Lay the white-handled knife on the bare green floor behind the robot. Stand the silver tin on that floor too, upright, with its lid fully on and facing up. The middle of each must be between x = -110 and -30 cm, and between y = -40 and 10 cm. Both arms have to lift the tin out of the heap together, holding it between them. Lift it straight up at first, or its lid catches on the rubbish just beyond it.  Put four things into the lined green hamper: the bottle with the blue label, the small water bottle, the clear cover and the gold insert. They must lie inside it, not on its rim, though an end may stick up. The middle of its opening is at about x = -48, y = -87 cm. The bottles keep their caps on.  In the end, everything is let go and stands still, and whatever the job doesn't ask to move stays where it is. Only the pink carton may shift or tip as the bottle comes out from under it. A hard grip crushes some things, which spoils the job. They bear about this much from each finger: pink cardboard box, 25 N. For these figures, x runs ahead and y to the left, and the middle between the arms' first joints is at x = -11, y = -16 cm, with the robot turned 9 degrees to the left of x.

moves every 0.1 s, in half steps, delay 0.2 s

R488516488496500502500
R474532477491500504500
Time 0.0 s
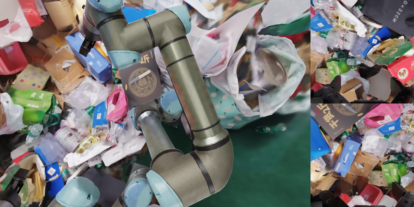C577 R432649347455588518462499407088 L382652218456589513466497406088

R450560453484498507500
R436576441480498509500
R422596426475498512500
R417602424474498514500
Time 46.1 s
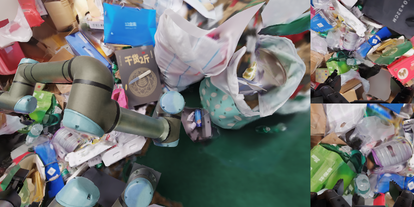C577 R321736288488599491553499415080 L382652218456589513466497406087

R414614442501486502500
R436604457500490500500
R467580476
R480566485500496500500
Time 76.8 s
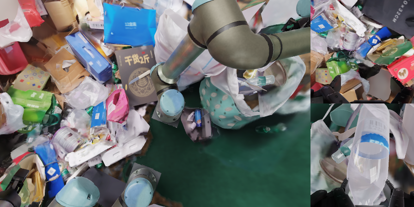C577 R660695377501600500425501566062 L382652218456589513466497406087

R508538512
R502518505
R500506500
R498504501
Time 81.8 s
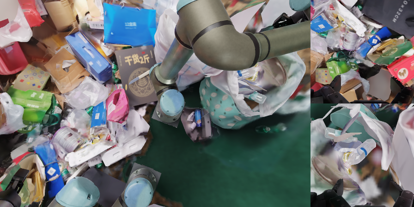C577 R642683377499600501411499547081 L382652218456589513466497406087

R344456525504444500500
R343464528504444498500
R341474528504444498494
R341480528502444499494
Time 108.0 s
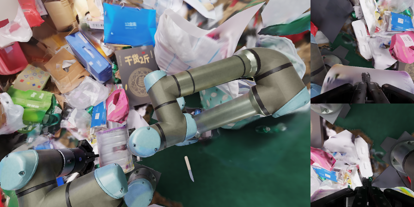C577 R472687249478597494523500403001 L440672241519598502483501599000

R570428485498512501500 L577442500499512494500
R562436487498512501500 L570448499499512494500
R550446490497510499500 L558456498498510495500
R542454492500508500500 L552462498498508495500
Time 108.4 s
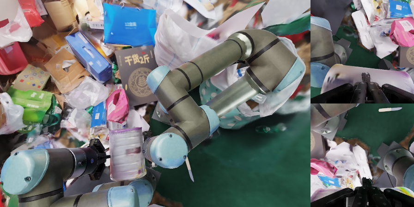C577 R487674247479598496515500401001 L454661241522598501491501600000

R520472495 L532478498
R505484498 L517492499
R493494499 L505500498
R494494501 L505500498
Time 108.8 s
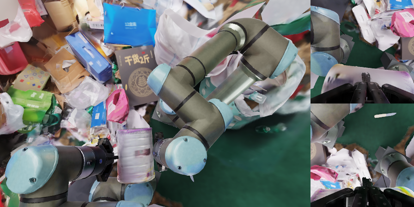C577 R495668245480598497511499401001 L461655241524597499495502600000

R494494501 L506500499
R493494499 L504500500
R493494499 L504500500
R493494499 L504500498
R493494499 L504500498
R493494499 L504500500
R493494499 L506500499
R493494499 L506500499
R504500498497500503500 L515506500
R513508499495500504500 L524512500498500501500
R521514497494500505500 L532516498
R521514497494500507500 L532516498496500502500
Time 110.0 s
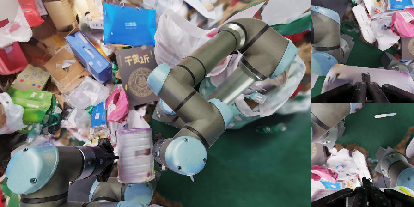C577 R495669246480598497511499401001 L462655241524597499495502600000

R521514497494500507500 L530516499496500502500
R522514499494500507500 L531518501
R519514498494500507500 L529516500496500502500
R519514498496500506500 L530518499496500502500
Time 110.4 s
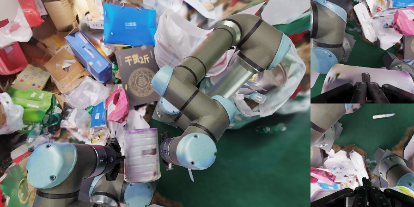C577 R500672245478597494512497401001 L467658241522598497495504600000

R519514498496500506500 L530516499
R519514498495500504500 L532518498496500502500
R519514498495500504500 L530518499
R519514498495500504500 L530518499496498502500
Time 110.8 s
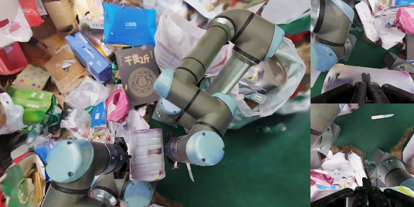C577 R505676245477597492512495401001 L472661241520598495495506600000

R519514498496500506500 L530518499
R519514498494500507500 L530516499496500502500
R516514497496500506500 L530518499
R518514496496500506500 L530518499496500502500
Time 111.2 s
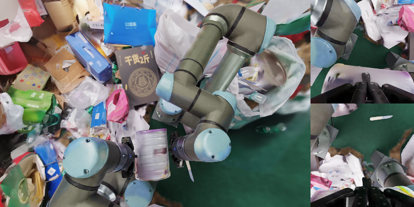C577 R510680245476597490513493401001 L477664241519598493494508599000

R519514498496500506500 L530520497
R519514498496500506500 L530520497498498501500
R519514498495500504500 L530520497498498501500
R518516496 L530518499
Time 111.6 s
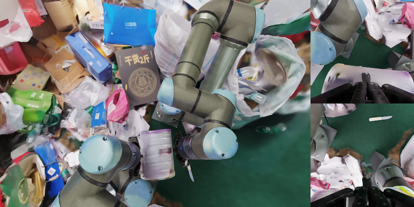C577 R514683245474596489513492401001 L481667240517598492493510599000

R516516497496500506500 L529518500498500501500
R516516497498498505500 L528518498498500501500
R517514499498498505500 L528520498
R518516496 L530520497498498501500
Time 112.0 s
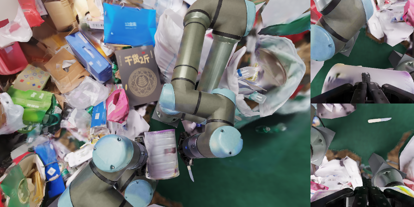C577 R519687245473595487514491401001 L486671240516598491492511599000

R518516496496500506500 L530520497
R518516496496498506500 L530520497499496503500
R519516498496498506500 L530520497
R516516497 L528520498
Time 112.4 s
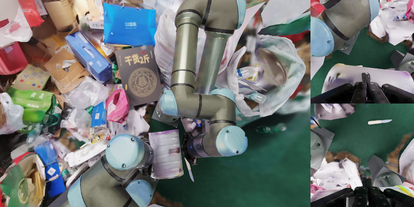C577 R523691245472595486515491402001 L491674240515598490491512599000

R516516497 L528520498
R516516497499498503500 L527520496500498500500
R518518496 L529522496
R518518496498496505500 L529522496500496500500
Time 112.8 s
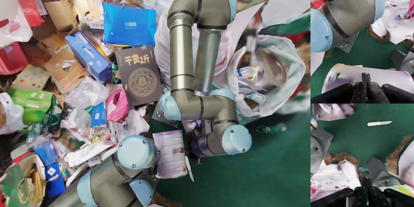C577 R527695245471595486517490402001 L495678239514599490490512599000

R518518496 L530522497
R516518497 L530520497500496500500
R516516497499498503500 L527520496
R516516497 L527520496502496499500
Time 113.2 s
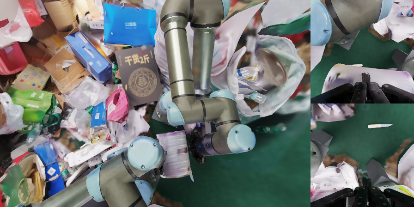C577 R532699245470594485519490402001 L500682239513599490487512599000

R516516497500496504500 L526522495
R516520497 L526524495503496501500
R516520497500496504500 L526522495
R516518497 L527522496503496501500
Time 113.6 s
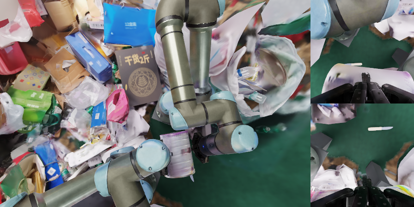C577 R536703245470594485521491403001 L504685238513599491485511598000

R516518497501496502500 L527522496
R516518497501496502500 L527522496502496499500
R515518495 L526522495504496498500
R515518495502496504500 L526522495504494498500
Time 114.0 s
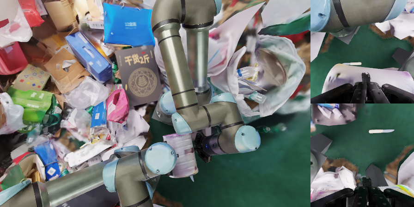C577 R540707245470594485523492403001 L508689237512599492483510598000

R515518495 L523524494504496500500
R516518497502494504500 L524524495504496500500
R516518497 L526524495504496500500
R516520497502494504500 L526524495504496498500
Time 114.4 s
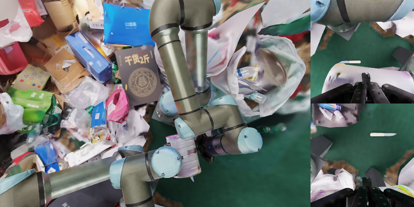C577 R544711245470594486526494403001 L512693236512599494480508598000

R515518495 L524522495504496498500
R514518496503496503500 L523522494504496500500
R514518496503496501500 L523522494504494500500
R514520496505494502500 L525524493506494499500
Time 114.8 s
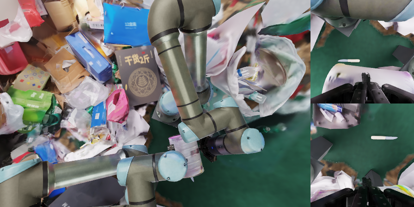C577 R547715245469594487529496404001 L516698235512599497478506597000

R516520497503494503500 L523524494506494499500
R515520495503494503500 L523524494506496499500
R515518495 L523524494506496499500
R514518496503496501500 L523524494506496499500
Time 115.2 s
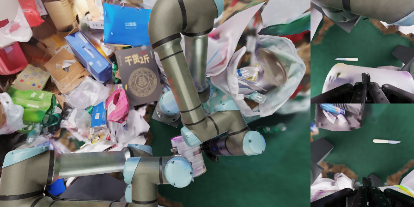C577 R551719245469595489532500405001 L520702233511599500474503597000

R514518498503496503500 L524524495506494499500
R514518496505494502500 L524524495506494499500
R515518495503494503500 L523524494506494499500
R515516493503494503500 L523524492507496501500
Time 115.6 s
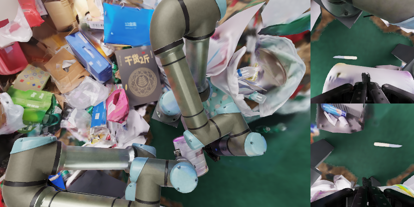C577 R554723245469595491534503406001 L524706232511599504471500596000

R515518493503494503500 L523524494507494501500
R515518493505494502500 L522526495507494501500
R513516494504496500500 L523524496508494498500
R513516494505496502500 L522524495508496498500
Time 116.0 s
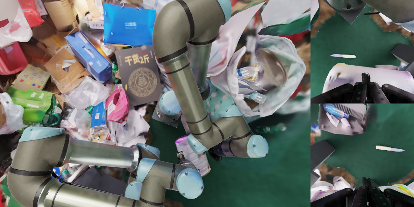C577 R557727245469595494538506408001 L528710230510599508468496595000

R513516494503496503500 L523524494509496500500
R515518493504494505500 L523524494509496500500
R515516493505494502500 L523524494509494500500
R514516492505494502500 L522524495509494500500
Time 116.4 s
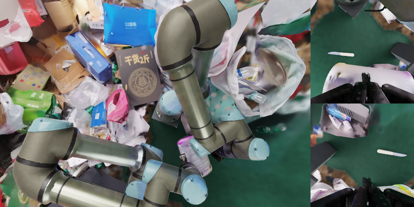C577 R560731245468595497541510409001 L531715228509599512465492593000

R515516493505494502500 L522524495507494501500
R512516492503496503500 L522524495507496501500
R512516492506496504500 L522524495509496500500
R512516492506496504500 L522524495510496502500
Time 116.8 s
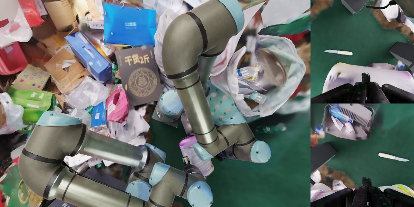C577 R563735245468595500544515411001 L535719227508598517462488592000

R514518492506494504500 L523524494510494502500
R513518494506494504500 L522524495510494502500
R514518492506494504500 L522524495512494501500
R514516492506494504500 L522524495512496501500
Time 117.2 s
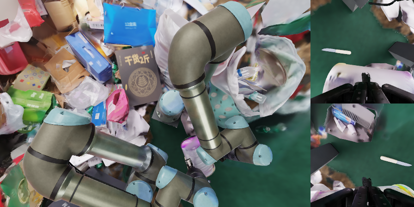C577 R565738245466594504546520413001 L538723225505598521460482590000

R512516492506494504500 L522522495510496502500
R512516492506496504500 L522522495509496500500
R512516492506496504500 L522522495510496502500
R514516492506496504500 L523524494510496502500
